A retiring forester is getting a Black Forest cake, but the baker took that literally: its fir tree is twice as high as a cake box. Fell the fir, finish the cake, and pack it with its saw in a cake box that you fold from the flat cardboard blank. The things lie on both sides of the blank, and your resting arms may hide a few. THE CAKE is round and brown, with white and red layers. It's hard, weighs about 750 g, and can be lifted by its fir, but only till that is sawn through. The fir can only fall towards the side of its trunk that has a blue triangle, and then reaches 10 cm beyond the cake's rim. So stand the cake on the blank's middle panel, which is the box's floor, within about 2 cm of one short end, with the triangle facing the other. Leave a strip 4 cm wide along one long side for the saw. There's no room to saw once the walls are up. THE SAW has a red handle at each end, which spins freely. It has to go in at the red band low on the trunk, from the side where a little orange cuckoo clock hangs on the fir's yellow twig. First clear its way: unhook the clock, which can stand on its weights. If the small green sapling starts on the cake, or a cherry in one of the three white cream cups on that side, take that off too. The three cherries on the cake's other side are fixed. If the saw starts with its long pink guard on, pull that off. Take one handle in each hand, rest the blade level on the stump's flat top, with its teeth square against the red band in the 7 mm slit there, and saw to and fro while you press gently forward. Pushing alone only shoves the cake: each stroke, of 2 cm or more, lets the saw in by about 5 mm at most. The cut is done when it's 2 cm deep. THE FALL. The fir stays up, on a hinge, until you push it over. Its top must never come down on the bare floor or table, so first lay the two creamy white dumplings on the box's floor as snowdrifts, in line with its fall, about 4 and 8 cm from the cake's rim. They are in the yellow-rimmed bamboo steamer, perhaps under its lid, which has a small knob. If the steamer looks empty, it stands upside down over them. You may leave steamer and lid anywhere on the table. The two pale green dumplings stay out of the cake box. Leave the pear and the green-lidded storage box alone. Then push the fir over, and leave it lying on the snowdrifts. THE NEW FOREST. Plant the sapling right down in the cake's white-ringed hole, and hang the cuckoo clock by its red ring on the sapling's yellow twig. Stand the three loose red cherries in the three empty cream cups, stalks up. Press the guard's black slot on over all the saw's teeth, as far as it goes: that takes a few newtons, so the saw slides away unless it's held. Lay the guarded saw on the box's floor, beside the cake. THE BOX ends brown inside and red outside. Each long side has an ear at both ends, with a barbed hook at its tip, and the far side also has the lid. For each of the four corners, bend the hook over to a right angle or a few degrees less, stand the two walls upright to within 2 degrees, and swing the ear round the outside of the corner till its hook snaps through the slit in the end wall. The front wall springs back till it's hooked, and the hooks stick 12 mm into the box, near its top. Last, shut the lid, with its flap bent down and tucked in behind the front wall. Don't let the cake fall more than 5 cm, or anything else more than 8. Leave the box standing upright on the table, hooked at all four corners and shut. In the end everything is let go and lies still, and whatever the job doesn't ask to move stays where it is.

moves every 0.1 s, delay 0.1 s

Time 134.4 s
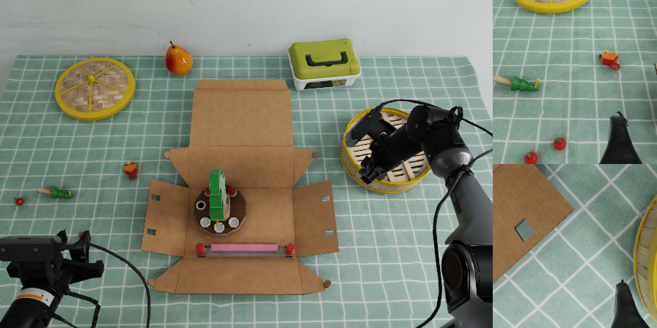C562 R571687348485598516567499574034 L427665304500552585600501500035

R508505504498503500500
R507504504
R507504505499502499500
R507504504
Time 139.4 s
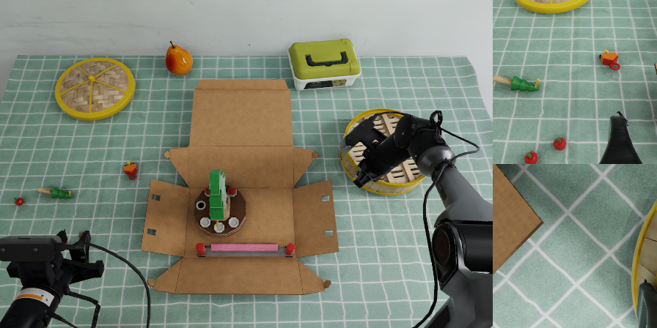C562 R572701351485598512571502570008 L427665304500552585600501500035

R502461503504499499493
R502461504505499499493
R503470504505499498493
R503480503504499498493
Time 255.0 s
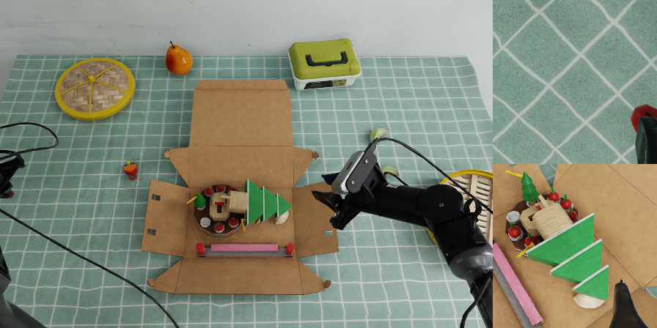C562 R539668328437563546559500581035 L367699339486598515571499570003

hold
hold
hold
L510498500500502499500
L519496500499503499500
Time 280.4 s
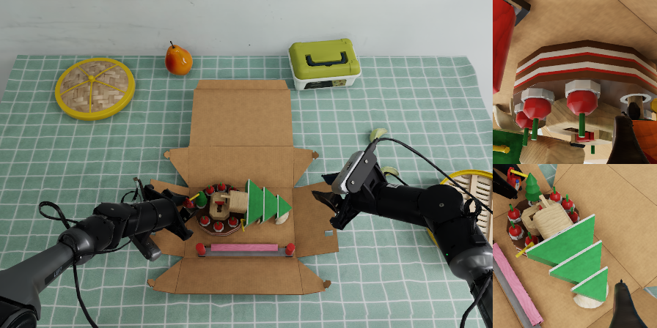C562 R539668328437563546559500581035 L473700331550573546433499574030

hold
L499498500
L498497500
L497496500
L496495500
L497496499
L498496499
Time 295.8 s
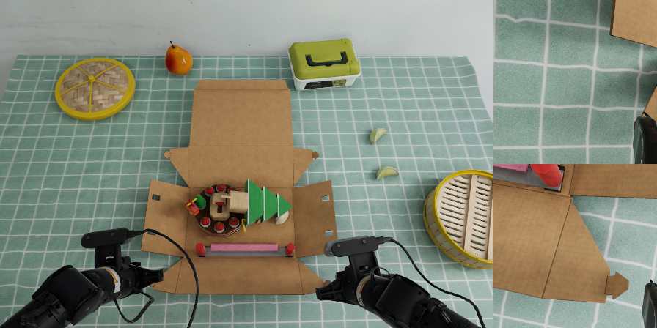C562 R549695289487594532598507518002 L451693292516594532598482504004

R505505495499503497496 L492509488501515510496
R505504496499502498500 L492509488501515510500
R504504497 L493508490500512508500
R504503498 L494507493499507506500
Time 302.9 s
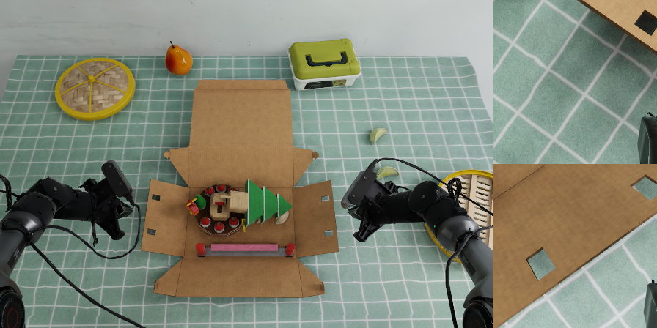C562 R563701327467591527559497581000 L437701329533591527556504417000

R497499496498499502500 L504500494498500497500
R496500495498499503500 L504500494498500497500
R497500496 L504500494498500497500
R498500497 L503501495
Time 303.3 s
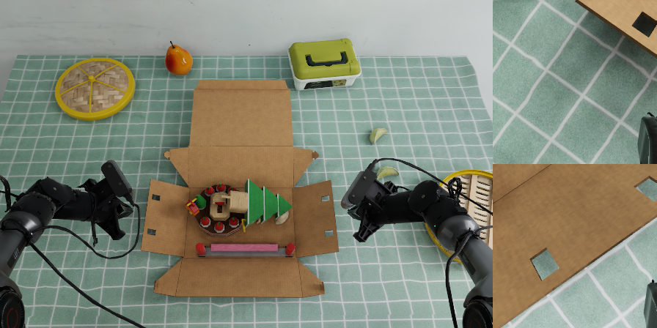C562 R562701327466590526559499581000 L438701329534590526556502418000

R499500498 L502501496
L501501498
hold
hold
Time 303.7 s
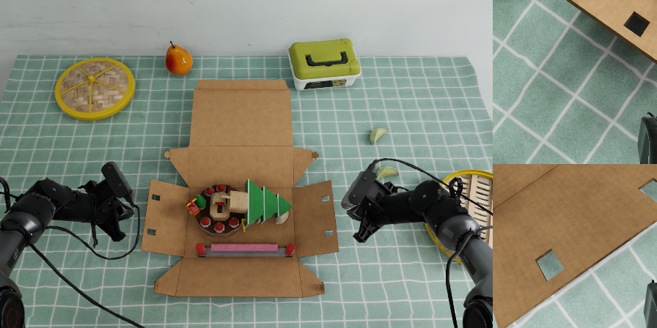C562 R562701326465590525558500581000 L438701328536590525556500417000

hold
R493505499 L506505499
R487510498 L513510499
R482515498 L518514501
R480517500 L520517503
R484510502 L516512504
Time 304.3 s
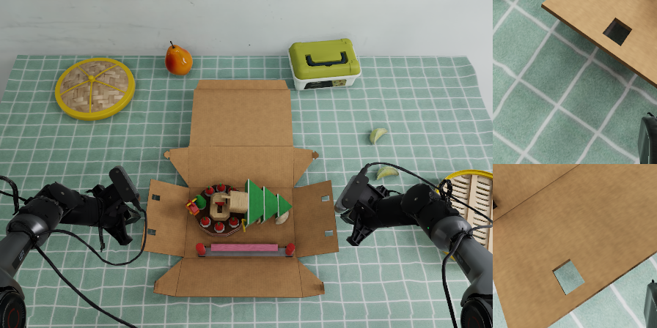C562 R558704325464590524557501582000 L443704326537590524556499417000

R488503503 L513506504
R489492503503502501500 L512493504502499499500
R484483501503500503500 L516485502502500497500
R479477500503499504500 L522478501503501496500
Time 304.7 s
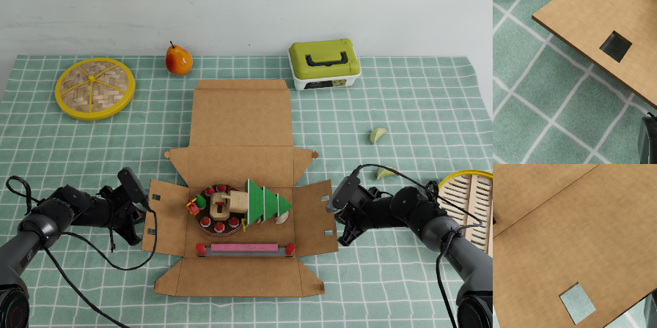C562 R555705326465590526559500581000 L445706327536590526557501418000

R474474499504499505500 L528474501503502495500
R469474499504499506500 L532474501503502494500
R467475500504499506500 L534475501503502493500
R468479500503499506500 L533480501503502494500
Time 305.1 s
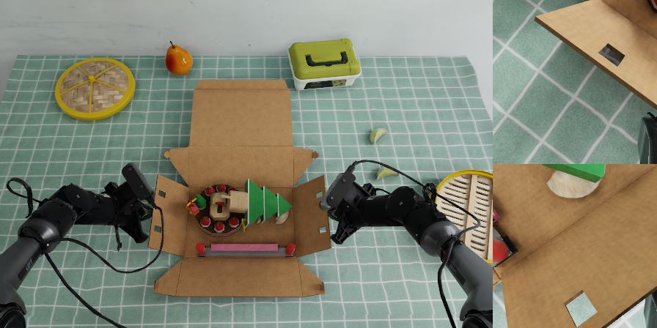C562 R549699326462588529559499581000 L451700327539588529558501418000

R471484499503499506500 L530484501503501494500
R476487500503500505500 L526487501503501495500
R480489500503500504500 L522489501502501496500
R482491500503500503500 L519491501502501497500
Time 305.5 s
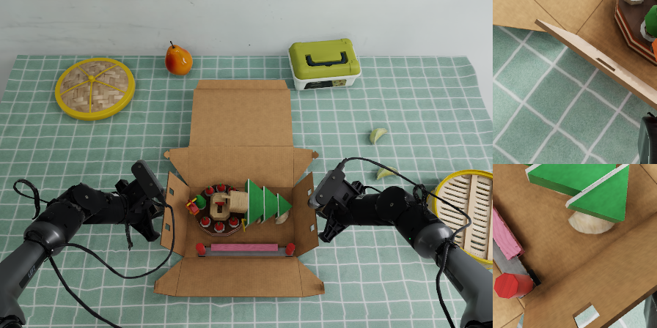C562 R542696326458585531559500581000 L458696327543585531557501418000

R484491500502500503500 L518492501502501497500
R484492500502500503500 L518493501502501497500
R485492500502500503500 L517493501502501497500
R484492500503499503500 L517493501502501497500
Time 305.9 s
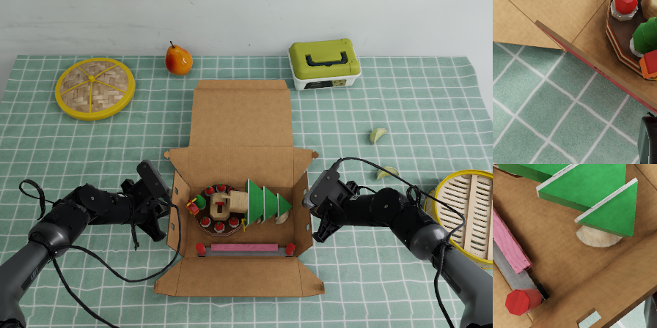C562 R539695326457584532559500581000 L461695327544584531557500418000

R487492500502499503500 L514494501502501497500
R489493500502499503500 L511494501502501497500
R491493500502500503500 L510494501
R491493500 L509495501
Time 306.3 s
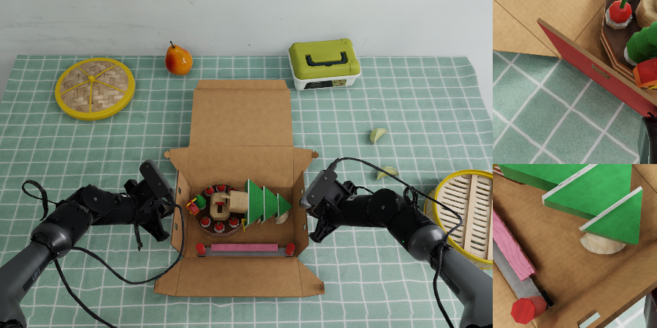C562 R537695326456584532559500581000 L463695327545583532557500418000

R492493500 L508495501
R492494500 L508495501
R493494500 L507495501
R496495500 L505496501
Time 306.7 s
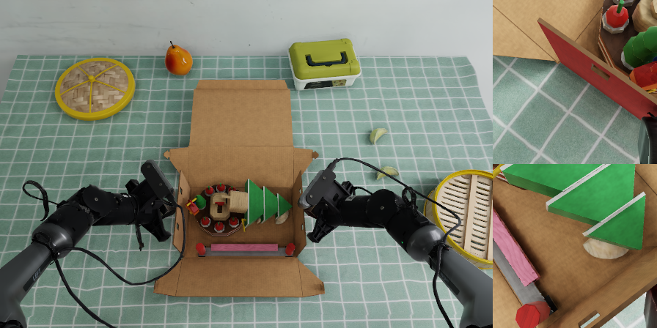C562 R536695326455583533559501580000 L464695327546583532557500418000

R498496501 L503496501
R500497501 L502497501
L501497501
L501497501
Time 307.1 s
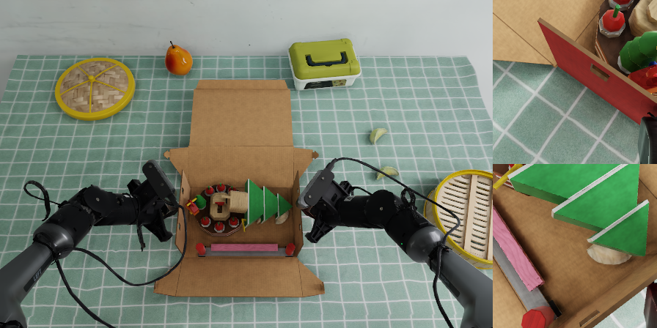C562 R535694326454582533559500581000 L465694327547582532557500418000

L500498501
hold
hold
hold
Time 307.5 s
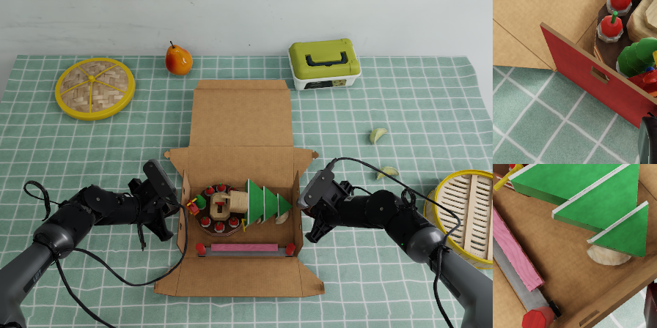C562 R535693326454582533559500581000 L465694328547582532556500417000

R509498501 L491499500
R517496502 L483497500
R519497504499503499500 L479497504499497501500
R520500506498505498500 L478500507499494502500
R516503514497512498500 L481504515498487503500
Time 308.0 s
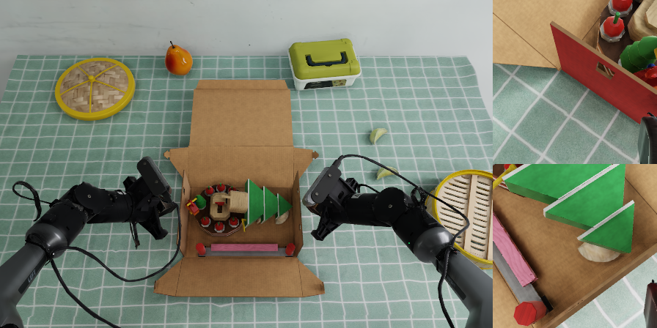C562 R538691327453581535559500580000 L463691328549581533556499417000

R514506521495517497500 L483507521496482504500
R514508526494522497500 L483508528495478504500
R515511531495524497500 L482510532496475504500
R516512533496525498500 L481512533496475504500
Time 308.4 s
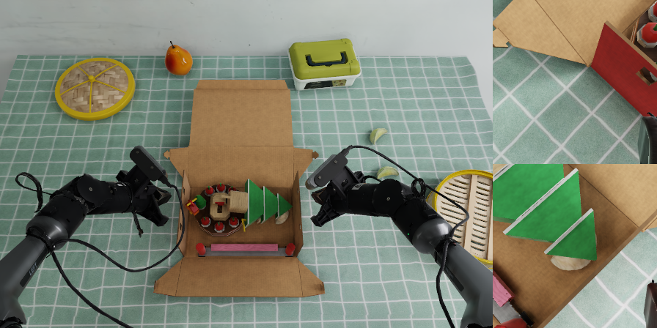C562 R541690334461583539573502569000 L460690334542583537570496429000

R515512533496525498500 L481512534497475503500
R515511533496525498500 L481512534497475503500
R515511533497525498500 L482511535498475503500
R516511533497524499500 L482511535498475502500
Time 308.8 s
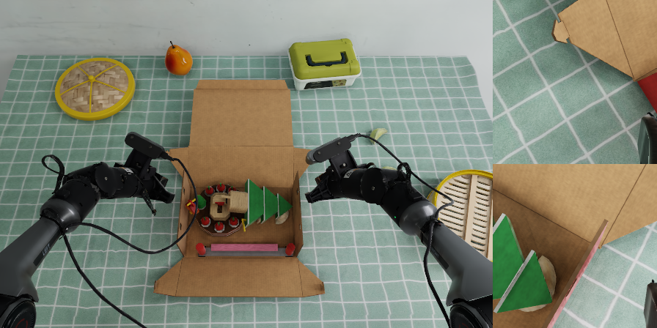C562 R544692344473586544589504546000 L457692344530586542587494450000

R515511531497523499500 L482510534499476502500
R511510522498516499500 L485509525500483502500
R510510519499514498500 L487509522500485502500
R510511517498513498500 L488508520500487502500
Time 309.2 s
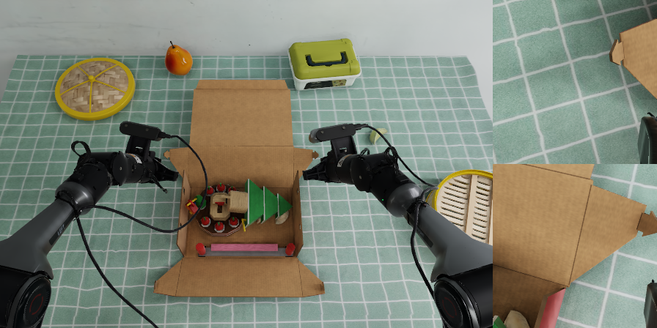C562 R547693352483587547597505525000 L454694353519587545596494473000

R510510517498513498500 L488508520501487502500
R510510513498511498500 L488508517500489503500
R509511510498509498500 L490508514500491502500
R509511509498508498500 L491508512500492502500
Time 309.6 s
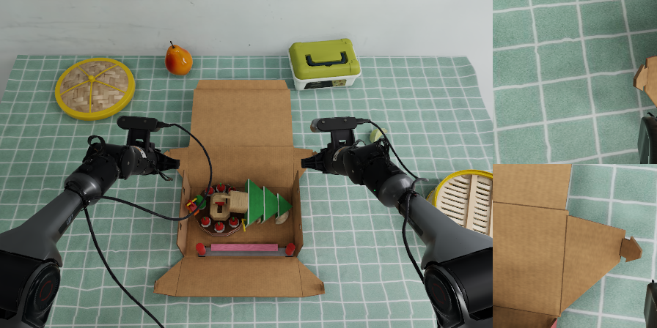C562 R549694358490587549599505512000 L452695358512587547599494486000

R509510509498508498500 L491509511500493503500
R508510508498507498500 L490509510499493503500
R508510508498507498500 L490509510499494503500
R507510505498505498500 L491508507500496502500
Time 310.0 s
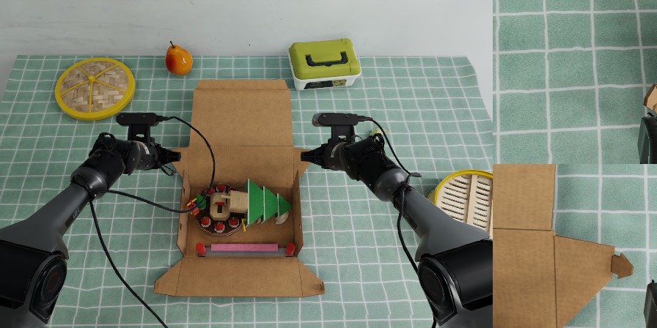C562 R550695361493587549600506504000 L452695361508587548600494495000

R507509502498503498500 L493508505500498503500
R506509501498501497500 L493507503
R506509500498501497500 L494507503
R506509500499500497500 L494507502
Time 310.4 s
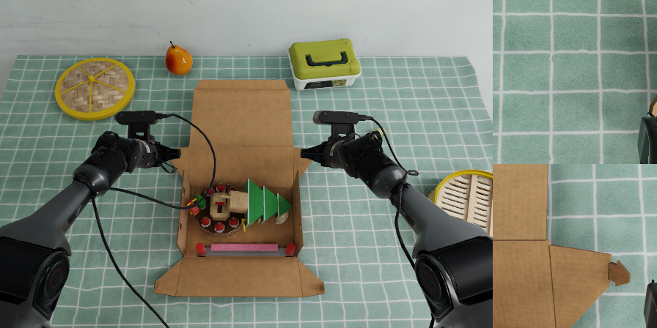C562 R550695362495587549600506500000 L451695362507588548600494498000

R506509500 L494507502
R505508500 L495506502
R503506499 L496504502
R501504499 L497502502
